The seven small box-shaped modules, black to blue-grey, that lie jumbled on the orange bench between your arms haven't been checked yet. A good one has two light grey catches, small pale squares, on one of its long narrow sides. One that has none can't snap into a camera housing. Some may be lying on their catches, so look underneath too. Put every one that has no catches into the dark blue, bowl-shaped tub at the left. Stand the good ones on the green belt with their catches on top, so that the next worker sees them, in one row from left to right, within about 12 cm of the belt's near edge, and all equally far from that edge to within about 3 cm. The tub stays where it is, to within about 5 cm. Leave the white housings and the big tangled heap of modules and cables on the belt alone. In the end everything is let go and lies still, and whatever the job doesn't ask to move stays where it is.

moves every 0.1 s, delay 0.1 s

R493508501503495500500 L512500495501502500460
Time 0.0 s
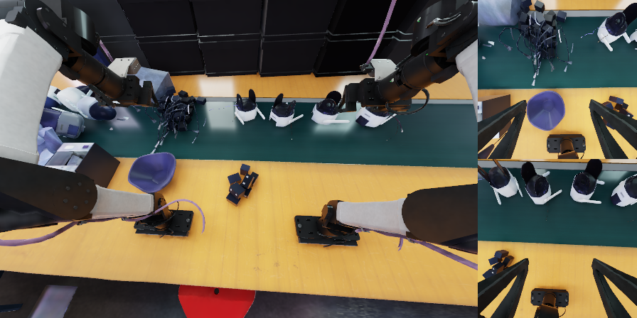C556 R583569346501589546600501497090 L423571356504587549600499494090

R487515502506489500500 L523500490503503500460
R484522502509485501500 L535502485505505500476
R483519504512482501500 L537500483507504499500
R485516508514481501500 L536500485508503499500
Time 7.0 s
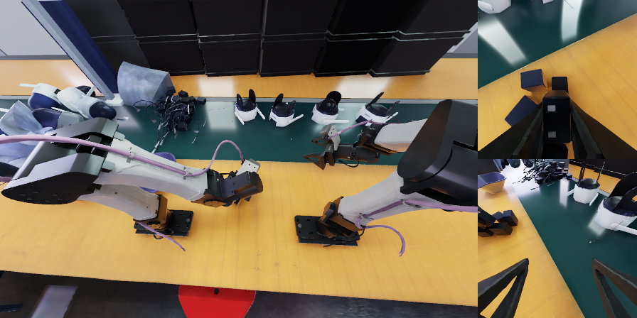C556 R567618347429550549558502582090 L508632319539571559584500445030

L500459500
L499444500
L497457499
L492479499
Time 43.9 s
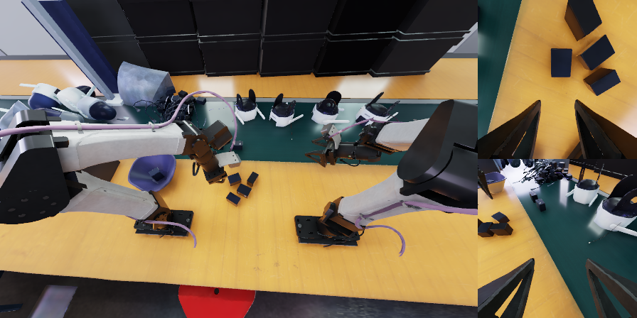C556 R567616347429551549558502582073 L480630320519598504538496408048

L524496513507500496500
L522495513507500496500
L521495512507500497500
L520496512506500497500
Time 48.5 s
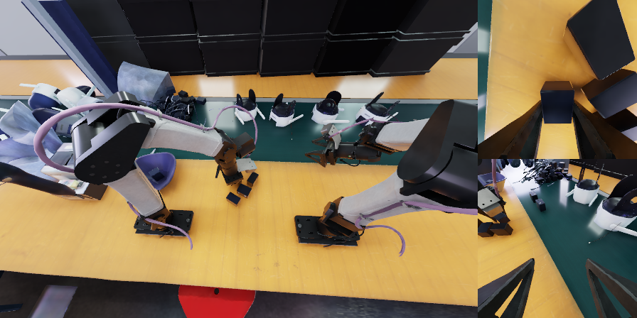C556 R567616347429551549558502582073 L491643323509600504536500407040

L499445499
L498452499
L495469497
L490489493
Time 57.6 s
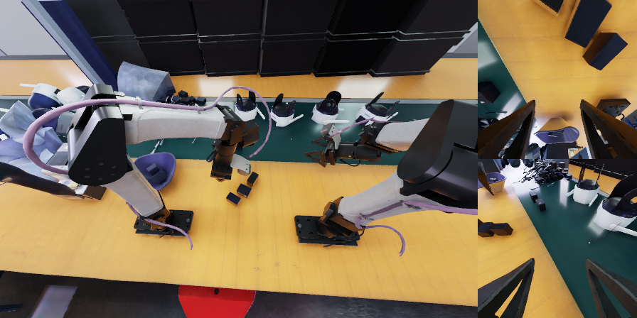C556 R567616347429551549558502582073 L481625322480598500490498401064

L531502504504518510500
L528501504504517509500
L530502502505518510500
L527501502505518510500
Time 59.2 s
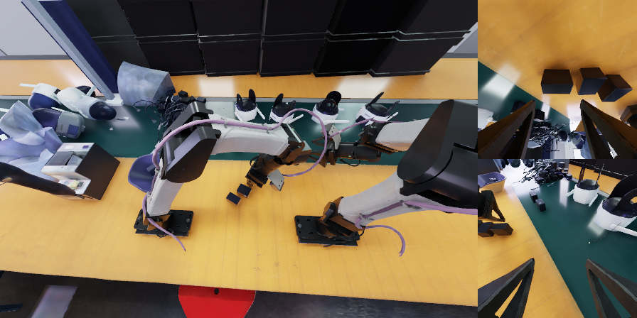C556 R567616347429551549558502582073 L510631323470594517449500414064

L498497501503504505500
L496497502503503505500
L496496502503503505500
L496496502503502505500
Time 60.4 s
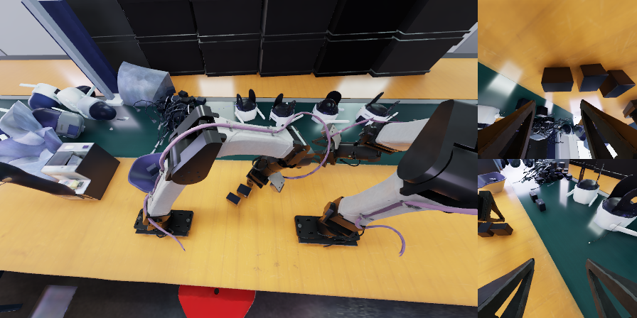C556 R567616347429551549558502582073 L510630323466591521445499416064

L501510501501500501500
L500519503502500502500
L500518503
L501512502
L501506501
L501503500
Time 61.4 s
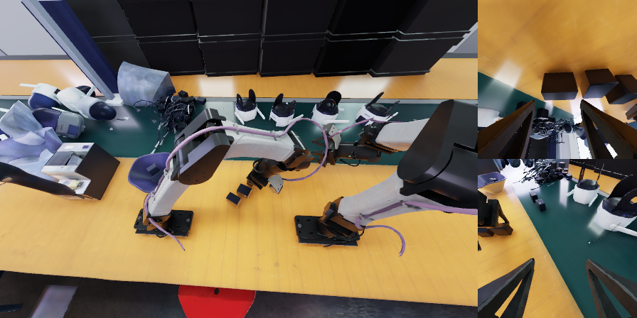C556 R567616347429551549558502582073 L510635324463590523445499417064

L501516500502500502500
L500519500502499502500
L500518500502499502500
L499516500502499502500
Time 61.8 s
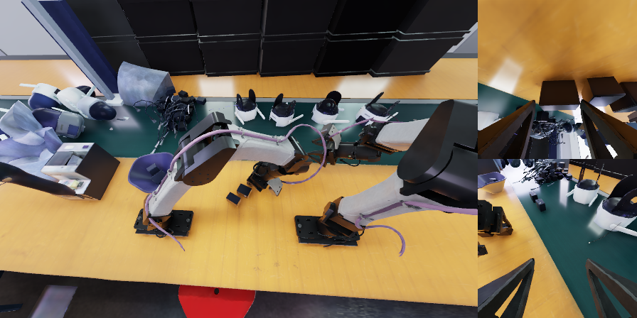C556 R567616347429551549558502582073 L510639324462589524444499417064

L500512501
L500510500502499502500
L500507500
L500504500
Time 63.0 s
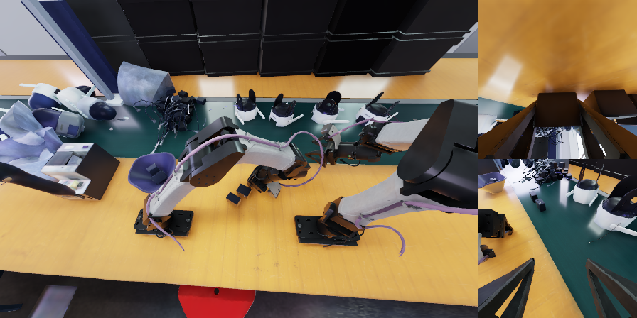C556 R567616347429551549558502582073 L509643324459588526445499417052

L494461501498499496490
L486452501495498492490
L473458500491496486490
L465469501487495482490
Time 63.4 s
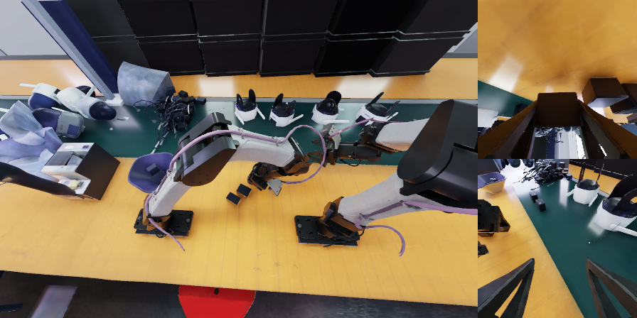C556 R567616347429551549558502582073 L508636324463590525446501416052

L463485501485495479490
L471494501485496475490
L477497500486497472490
L482496500487498470490
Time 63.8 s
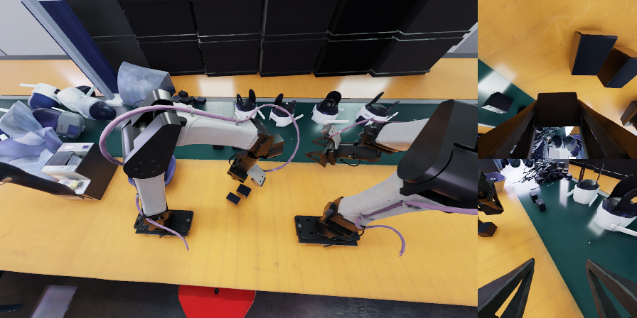C556 R567616347429551549558502582073 L492632325476596511455498411052

L484495501488499469490
L484495501488499469490
L484495501489499469490
L484495501490500468490
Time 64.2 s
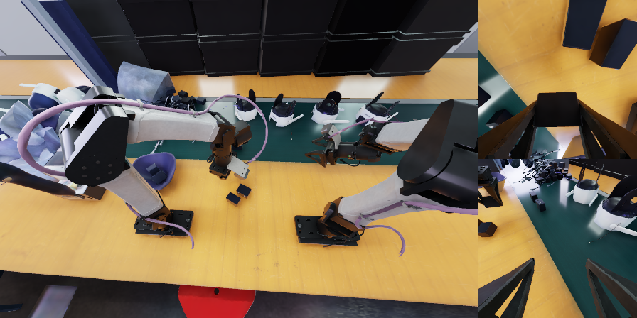C556 R567616347429551549558502582073 L480633326498600498464497407052

L486493501492501468490
L490492500494502470490
L495491500496504473490
L499491499497505477490
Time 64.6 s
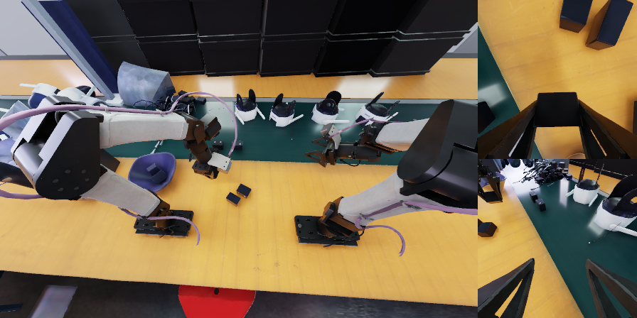C556 R567616347429551549558502582073 L471634326521597489471496404052

L500491499498505480490
L501491499499505482490
L502490499500504484490
L502490499500504485490
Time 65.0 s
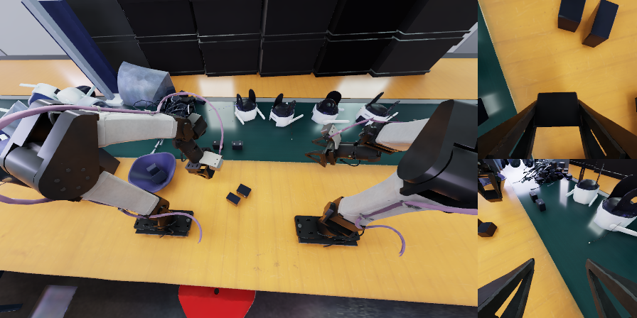C556 R567616347429551549558502582073 L467634327534593485471495404052

L502490498500503486490
L501491498500502486490
L502491496499502488490
L504491496500503489490
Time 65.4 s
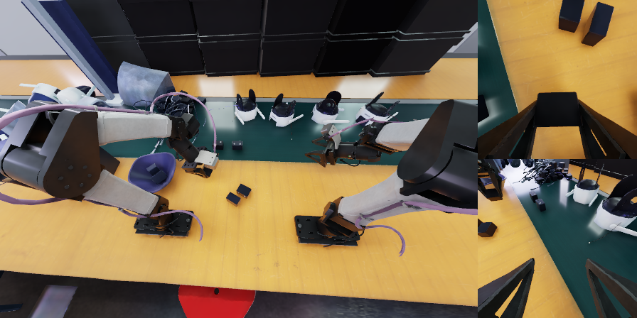C556 R567616347429551549558502582073 L465633328540590485472497404052

L506491495500503491490
L507492495500503492490
L507492494500502493490
L506492495500502493490
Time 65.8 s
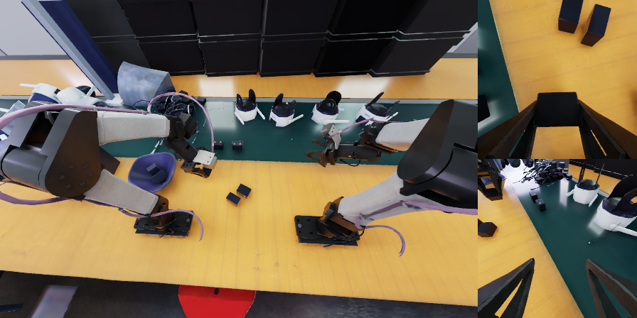C556 R567616347429551549558502582073 L465633328543589485471498404052

L506492495500502493490
L506493497500502494490
L504495497500501496490
L502497498
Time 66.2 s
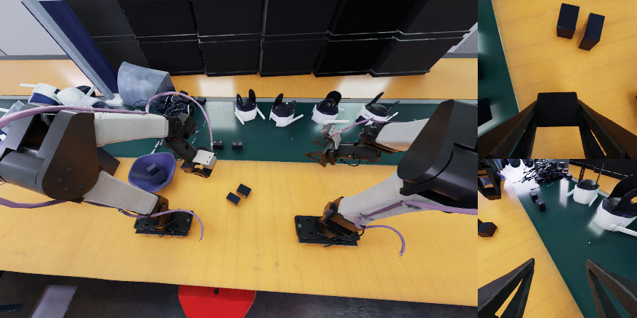C556 R567616347429551549558502582073 L466632327546587484469499405052

hold
hold
hold
hold
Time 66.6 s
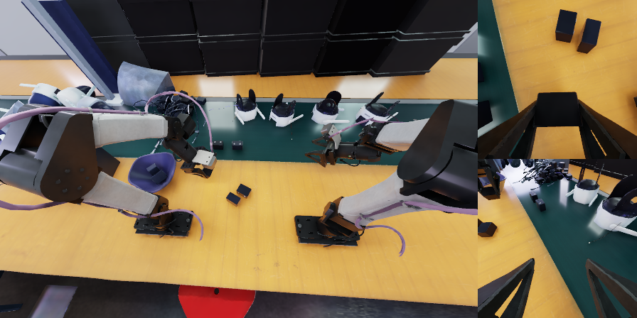C556 R567616347429551549558502582073 L467631326548586484469500405052

L491492501500495502490
L482484500501490504490
L468475500501484507490
L458472499501480509490
L453476497499479511490
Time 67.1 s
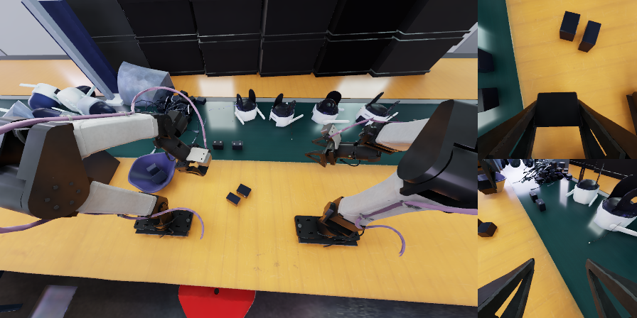C556 R567616347429551549558502582073 L461626327549587491479502402052

L452479497498480512490
L461485497497484510490
L460488497496485510490
L458489497497484510490
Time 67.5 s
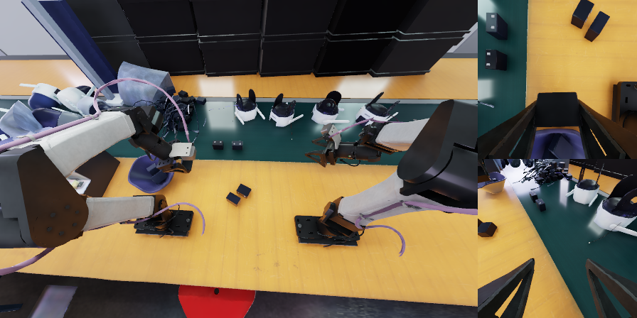C556 R567616347429551549558502582073 L448619327543590501501501400051

L462490498498487510490
L460490498498487510490
L457491498498487510490
L459493499498487510490
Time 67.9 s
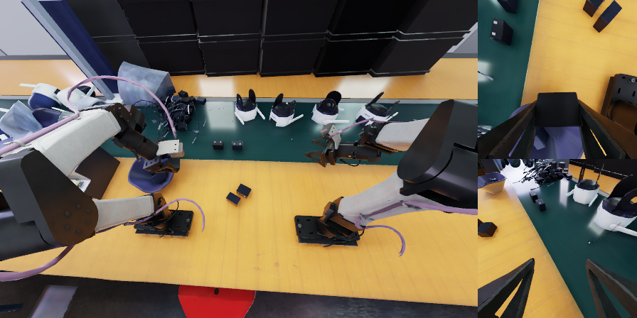C556 R567616347429551549558502582073 L437616326537593506519499402051

L458495499497487510490
L456497498497487510490
L458497499497488509490
L457501499496488510490
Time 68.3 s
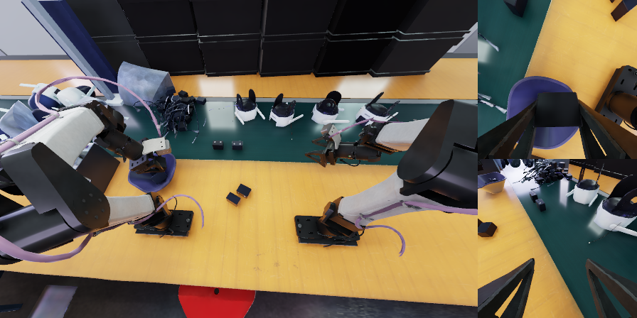C556 R567616347429551549558502582073 L424615326530595511536499407051

L455504499495487510490
L458504499495488509490
L455509501496486510490
L456512503496487510490
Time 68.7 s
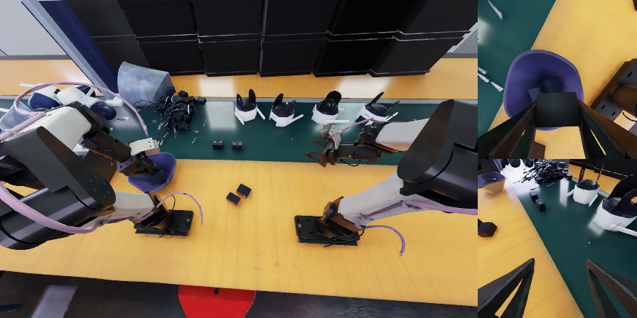C556 R567616347429551549558502582073 L413616324524596511550497414051

L457514503496487510490
L465518504497489509490
L473519504498492509490
L480519503498494507490
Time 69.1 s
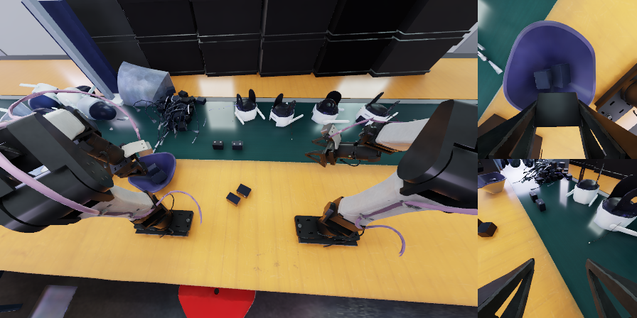C556 R567616347429551549558502582073 L404620324518598511560497420051

L484519501497495506490
L485517502498495505490
L486515502498495505490
L487513501498495505490
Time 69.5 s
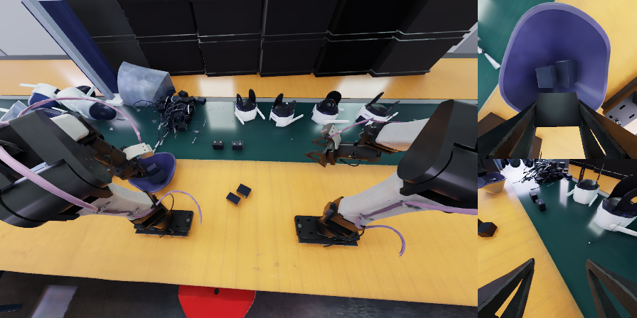C556 R567616347429551549558502582073 L402625325516598511563498422051

L487513501497496505490
L488513500497496504490
L488512500497496504490
L490509499498497504490
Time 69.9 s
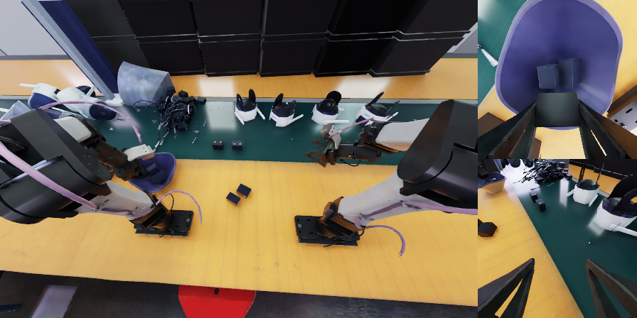C556 R567616347429551549558502582073 L401628325515598511565499424051

L491506499498498504490
L492505499498498504490
L492504500498498504490
L492504499497498504490
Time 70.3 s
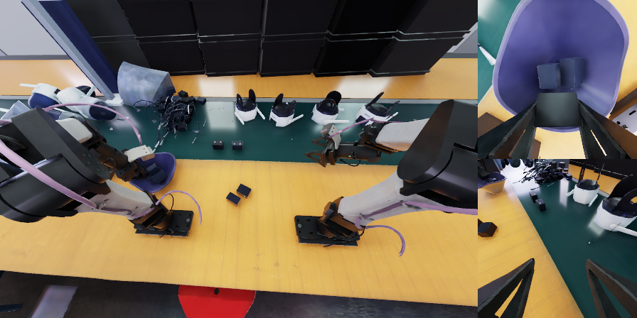C556 R567616347429551549558502582073 L400629325514598511565499424051

L493503499498498503490
L496502499
L498501500
hold
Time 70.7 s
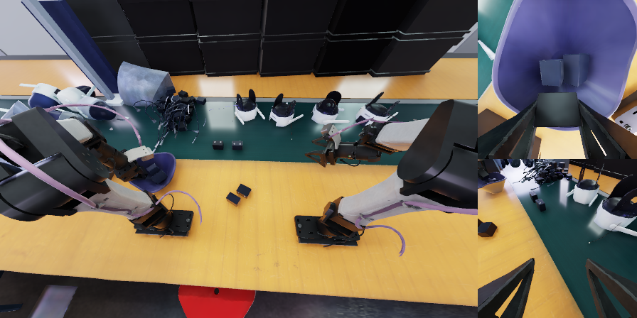C556 R567616347429551549558502582073 L398629325511599510567500425051

hold
hold
hold
L501500500500501499514
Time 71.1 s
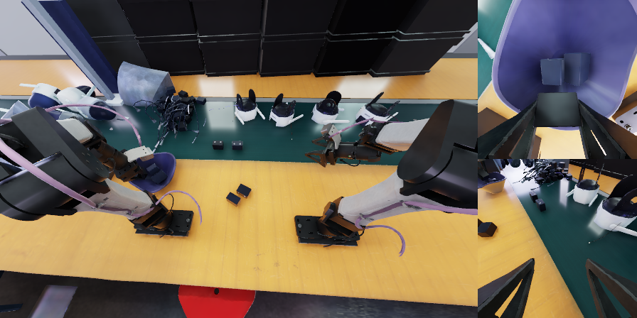C556 R567616347429551549558502582073 L398629325510599509567500426051

L501500500500501499514
L501500500500501499511
hold
hold
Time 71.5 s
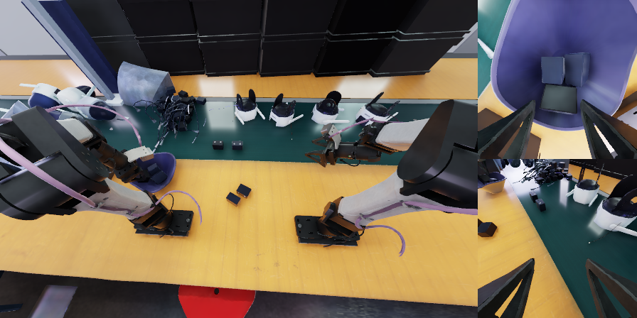C556 R567616347429551549558502582073 L398630325511599509567500426064

hold
L501486501
L501473500
L512460498499499502500
L525454494498498504500
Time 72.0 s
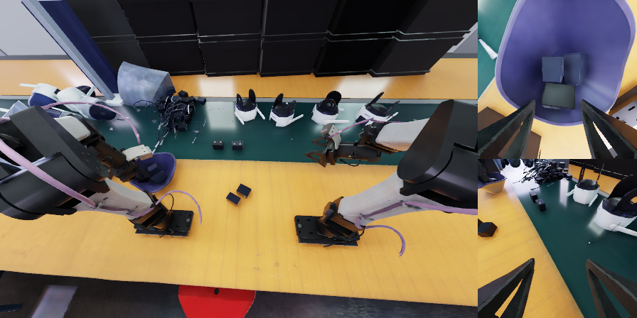C556 R567616347429551549558502582073 L398626325511599509567499426064

L540467488496496504500
L545482483493494504500
L545495480492491504500
L530501481492491503500
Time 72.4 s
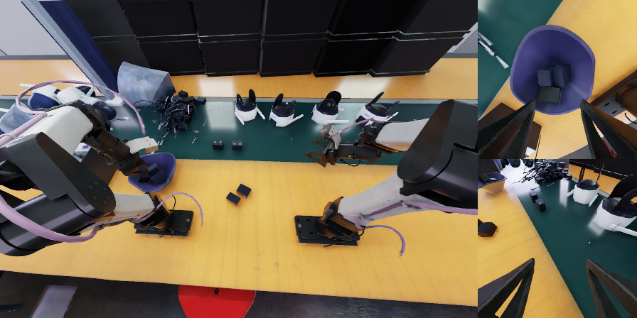C556 R567616347429551549558502582073 L409616324506599509565502424064

L527502483493489504505
L528503485494489505500
L538504484494491506500
L526502487496490505500
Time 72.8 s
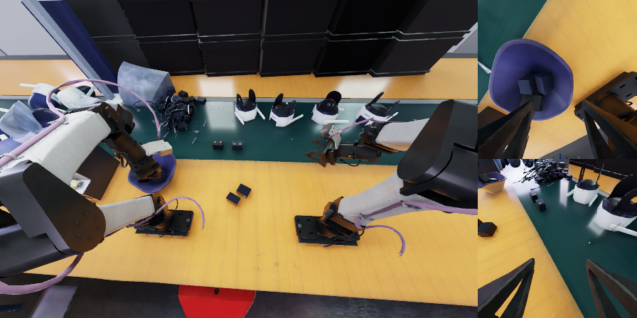C556 R567616347429551549558502582073 L421617320504600502566499425068

L524503487496488506500
L526504487496487506500
L536506486496489507500
L523503489497488506500
